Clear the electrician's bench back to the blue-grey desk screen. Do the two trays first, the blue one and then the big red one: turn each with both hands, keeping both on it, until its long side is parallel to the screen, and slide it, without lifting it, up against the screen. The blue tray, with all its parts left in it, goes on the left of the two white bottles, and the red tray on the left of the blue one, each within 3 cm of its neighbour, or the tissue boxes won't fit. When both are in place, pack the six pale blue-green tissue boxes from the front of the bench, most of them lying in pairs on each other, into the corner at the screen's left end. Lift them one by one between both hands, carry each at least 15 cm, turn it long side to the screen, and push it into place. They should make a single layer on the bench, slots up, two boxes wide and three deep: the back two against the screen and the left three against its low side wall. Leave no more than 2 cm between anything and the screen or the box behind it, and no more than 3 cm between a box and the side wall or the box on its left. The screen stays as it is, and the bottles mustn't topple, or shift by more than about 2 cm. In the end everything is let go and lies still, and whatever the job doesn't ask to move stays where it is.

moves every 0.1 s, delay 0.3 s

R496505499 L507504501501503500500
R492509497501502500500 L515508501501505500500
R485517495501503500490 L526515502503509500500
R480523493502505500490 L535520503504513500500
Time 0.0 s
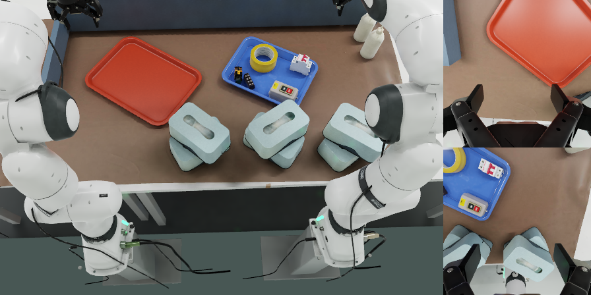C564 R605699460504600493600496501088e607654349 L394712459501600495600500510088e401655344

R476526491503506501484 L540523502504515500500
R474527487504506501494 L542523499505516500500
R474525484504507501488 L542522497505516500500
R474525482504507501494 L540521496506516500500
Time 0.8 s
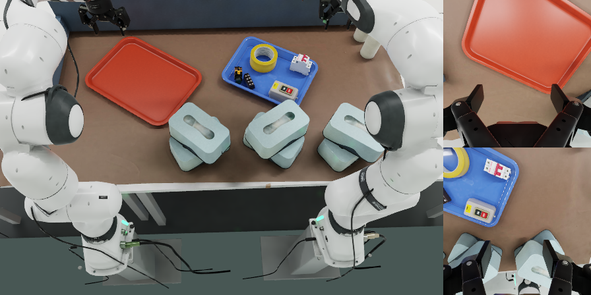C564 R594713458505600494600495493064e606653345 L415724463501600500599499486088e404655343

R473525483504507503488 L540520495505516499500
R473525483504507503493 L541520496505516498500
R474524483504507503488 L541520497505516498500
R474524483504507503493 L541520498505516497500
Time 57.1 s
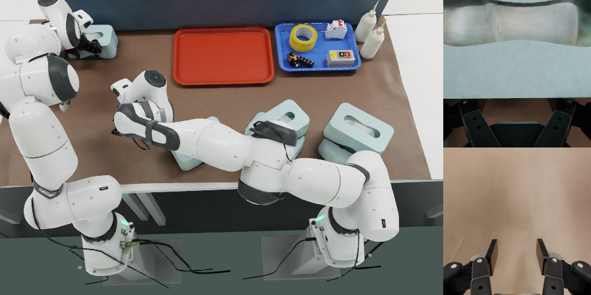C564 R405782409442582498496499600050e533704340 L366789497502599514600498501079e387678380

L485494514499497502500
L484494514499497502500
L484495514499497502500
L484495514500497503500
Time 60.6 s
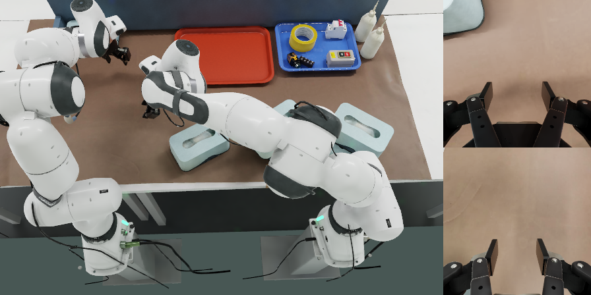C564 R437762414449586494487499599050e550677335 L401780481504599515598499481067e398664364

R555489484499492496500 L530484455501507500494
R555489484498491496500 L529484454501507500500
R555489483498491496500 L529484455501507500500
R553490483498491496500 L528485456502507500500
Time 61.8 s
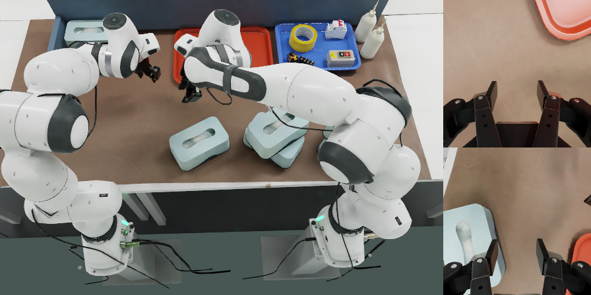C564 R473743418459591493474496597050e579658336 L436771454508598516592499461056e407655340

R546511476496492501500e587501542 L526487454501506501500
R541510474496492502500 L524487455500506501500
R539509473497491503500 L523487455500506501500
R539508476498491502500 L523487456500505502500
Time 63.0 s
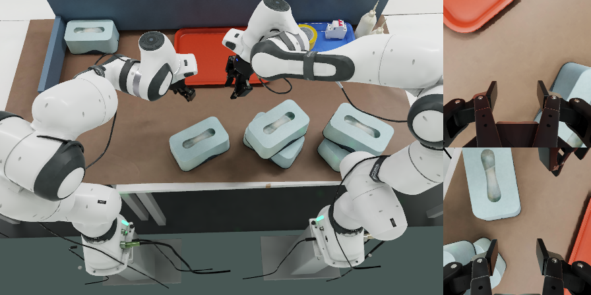C564 R512742420468594488465500594050e624657352 L471762428513598516581499441056e411653320

R541505476501490500500 L521490462501503501500
R542505477501490500500 L522489462501503501500
R542506477502489500500 L522489462500504502500
R542506478502488500500 L523489463500504502500
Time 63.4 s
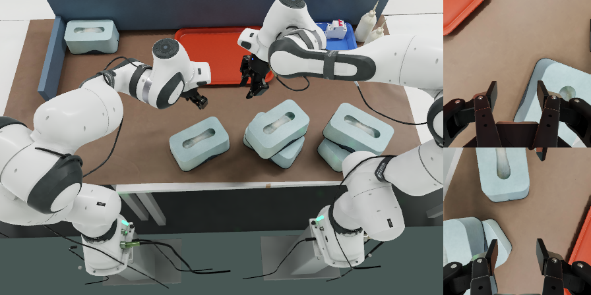C564 R527742420471595486462502592050e635660351 L484759417515598516576499435056e411653316

R541506479503488500500 L524488465500504501500
R540506479503488499500 L525487466500503501500
R540506479503487499500e544524487 L525487466500503501500
R540507480503487499500e544525486 L525488466500503501500
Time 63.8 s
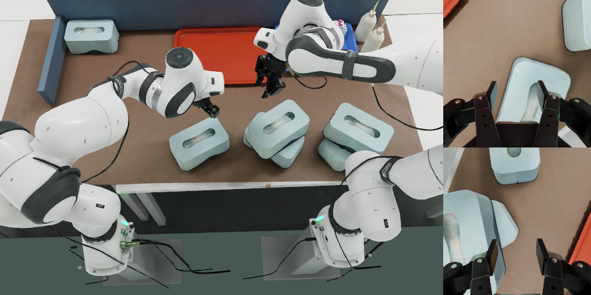C564 R538742420473595486460503592050e643662349 L493757409516598515572499430056e411654313

R539507480503487500500 L525488467500504501500
R539506480503487501500 L525489467500504501500
R539507481504488501500 L525489468500504502500
R539508482504488500500 L526490468499503502500
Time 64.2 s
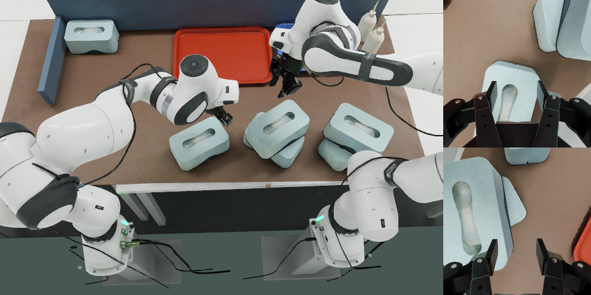C564 R551742420477596485456503590050e651666345 L504754400518597515567499426056e411654311

R536508482504488500500 L526492471499503502500
R525508482504488500500 L517495480
R520510482504489500500 L515498484499502502500
R516512483504489499500 L512500487499502503500
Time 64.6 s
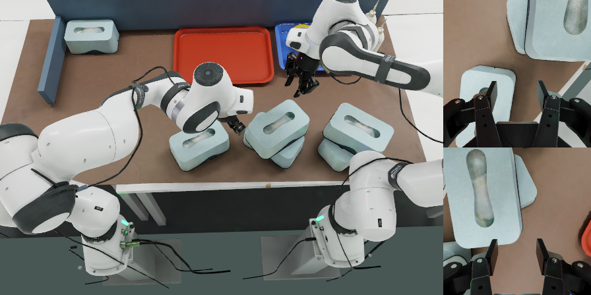C564 R564742420479596485453504588050e658670341 L514750390519597514562499422056e411654310

R514514483504489499500e522519489 L511501488499501503500
R512513484504489499500e521519490 L509501489499501503500
R508512484504490500500 L505502493500500503500
R506512484504490501500 L503502495500500504500
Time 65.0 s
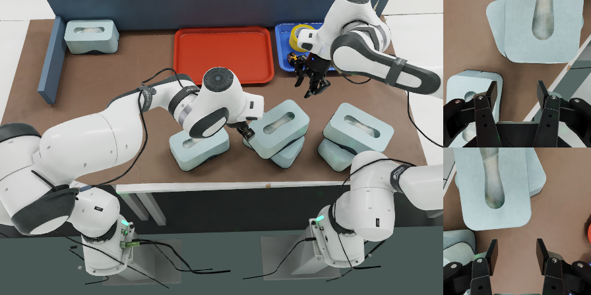C564 R571743420480597485451503587050e662673338 L521748385521597514559499419056e412654310

R505512485503490501500 L501503496500500504500
R506513485503490501500 L501503496500500504500
R505513486503490501500 L501503496500500503500
R505513486503491501500 L501503496500499503500
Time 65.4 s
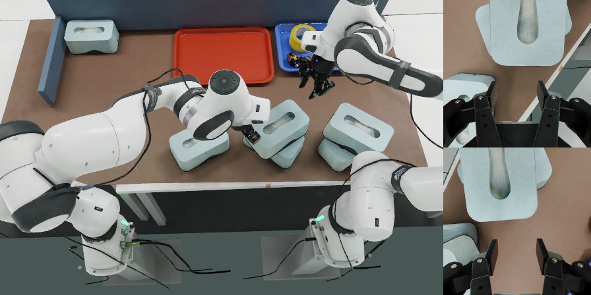C564 R575744420482597486449503586050e664674337 L525747382521597513557498418056e413654311

R504513486503491501500 L501503496500499503500
R502512486503491501500 L499503498500499504500
R500511486503491501500 L497503500500499504500
R498510486503491501500 L495504501500499504500
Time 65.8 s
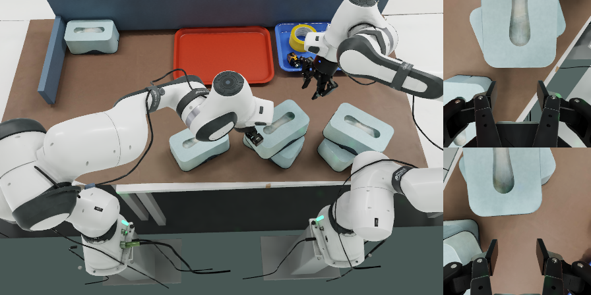C564 R577745420482597486449503586050e665675336 L527746380522597512556498417056e413654312

R497510486503491501500 L494504502500498503500
R496509486502492501500 L493505502500498503500
R496505489502495502500 L493504502500498503500
R496502494502497502500 L494504502501499503500
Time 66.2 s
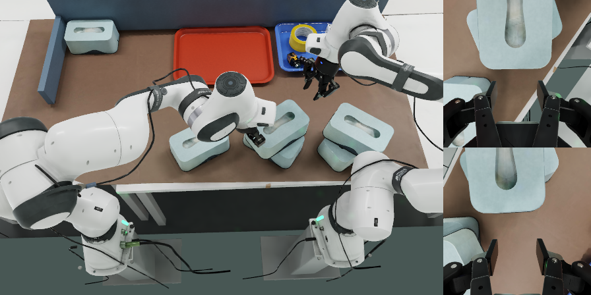C564 R579746419483598486446503584050e666676335 L528746379522597512556498417056e414654313

R497499498 L496503502
R499499501 L497502501
R500499503 L499501501
R500500504
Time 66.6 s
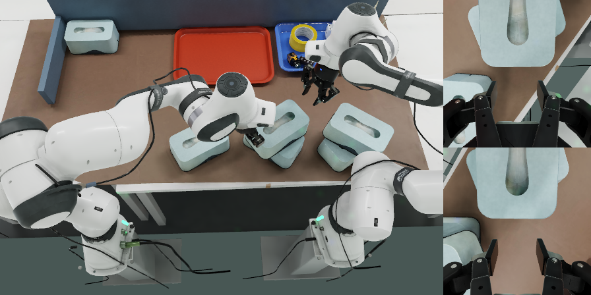C564 R578748416482597486442501581050e669679335 L527747379519597513557499418056e414654313

R500501503
R500502503
R501502502
R501502502
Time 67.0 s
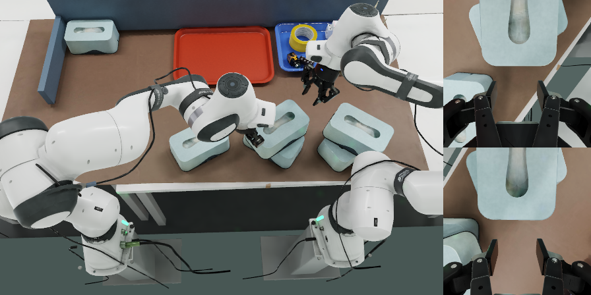C564 R578747416481597487442499581050e670680334 L527747380519597513557500418056e414654313

R501502502
R501502502
R501502502
R501502502
R501501502
hold
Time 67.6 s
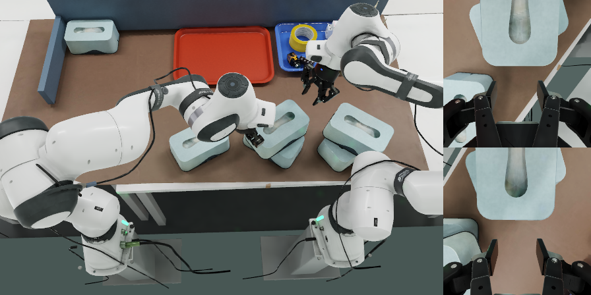C564 R578747416481597487442499581050e670680334 L526748380518597513557500418056e414654313

hold
hold
R499498500
R499498500
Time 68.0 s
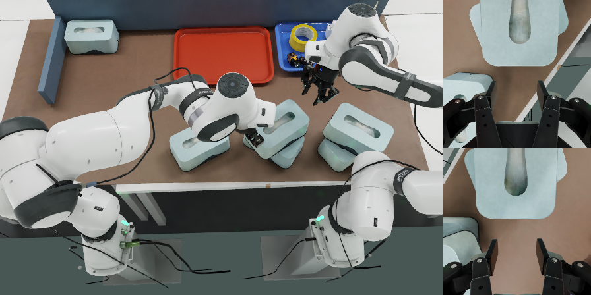C564 R578748416482598487442500582050e669679334 L526747380518597513557500418056e414654313

R499498500
R499506500 L499508500
R500514500 L499516500
R500527500 L499529500
R500539498 L499541500
R499547497 L500549499
R498549495 L500552499
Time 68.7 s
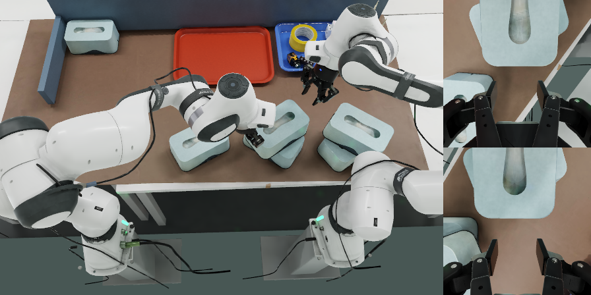C564 R578749417481597487442500582050e668678334 L526749380518597513557501418056e415654314

R494542493 L504544502
R490534490 L508536504
R485522488e503504510 L513522507498499498500
R481513486499499500500e504505510 L516511508498499497500
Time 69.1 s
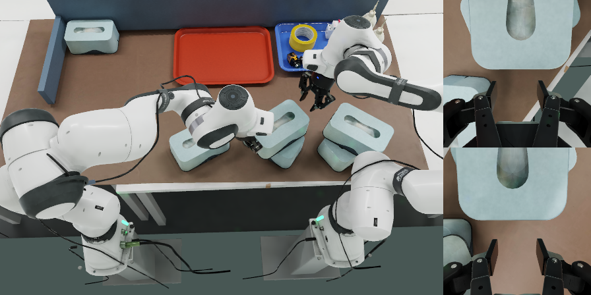C564 R578760417481597487443500582050e668678335 L526760380518597514557502418056e417654319

R479507486499499501500 L518501508499499496500
R477504486498500503500 L518495508500500496500
R476502485498500504500 L518491507500500495500
R473501481497500505500 L520488509501500494500
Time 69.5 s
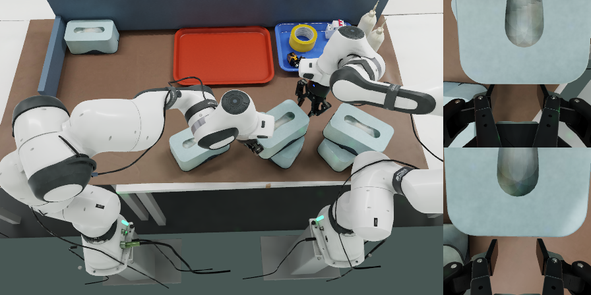C564 R576766414482597486441500581050e668678336 L529766382518597514557501418056e419655326

R467498477496499506500 L524482511501500492500
R462496473496499507500 L528477514502501491500
R460487472495499508500 L530467516502501490500
R458478470495498508500 L531458517502501490500
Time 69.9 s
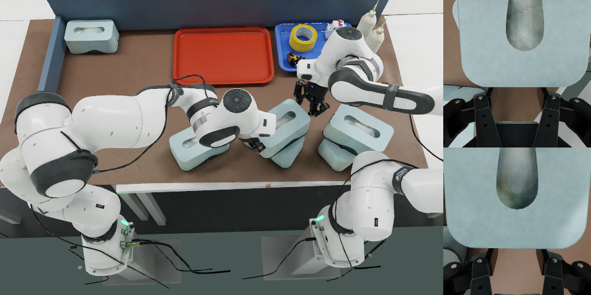C564 R575766414482597486441500581050e668678337 L530766383519597514558501418056e420655328

R458466470495498508500 L530446516502501490500
R458455468494498508500 L529437515502502489500
R457453466493498509500 L527435514503503489500
R457454465493499510500 L525436514504503489500
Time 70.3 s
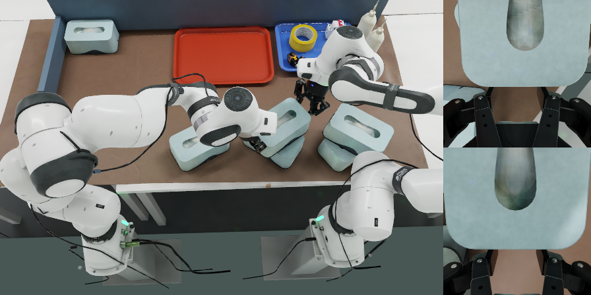C564 R575764415483598488441500581050e668678336 L531763383519597514559500419056e419655327

R457466463492499511500 L525448513505504490500
R457477462492499512500e519524513 L525458511504504490500
R458485460491499512500e520525514 L526468510503504489500
R458487460491499512500 L526473510502504489500
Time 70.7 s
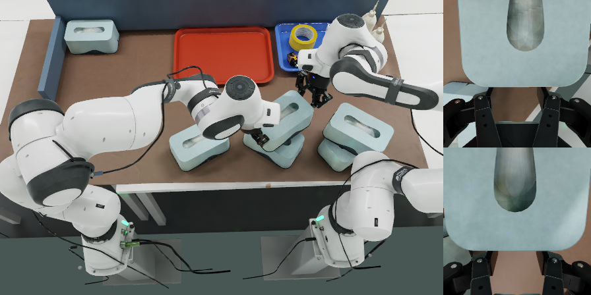C564 R575755417485598489440500580050e667677336 L531754384518597514560500420056e418654323

R458487460491499512500 L525475510502504489500
R458487461491499512500 L525476511502504489500
R458487461491499512500 L525476511502504489500
R458487461491499512500 L525476511502504490500
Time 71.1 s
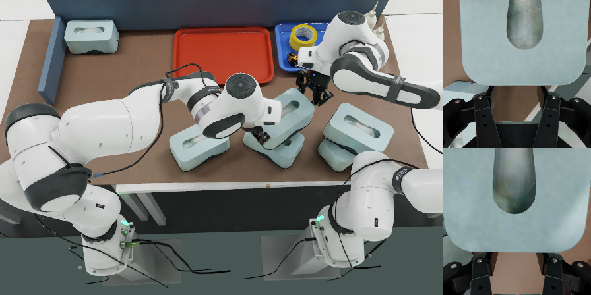C564 R575753417485598489440500580050e667677336 L531751384518597515560501420056e418654321

R449487464491500512500 L518476516502505489500
R441487467491501513500 L511476522502506489500
R428487472491503513500 L500477530503508489500
R429488471491502513500 L502477528504507489500
R434490469491501512500 L508477523505506489500
R429492470491501511500 L506476526506506488500
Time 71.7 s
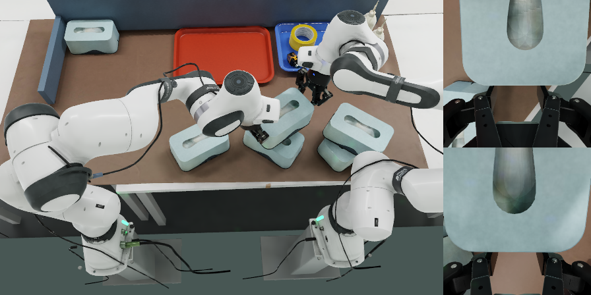C564 R574753418484598490442499582050e666677337 L529751386519597512558499419056e417654320

R434494468491501511500 L512475523506506488500
R430494470491501511500 L509475526506506488500
R436494467490500511500 L516475522506505488500
R428494470490501511500 L508476526506507488500
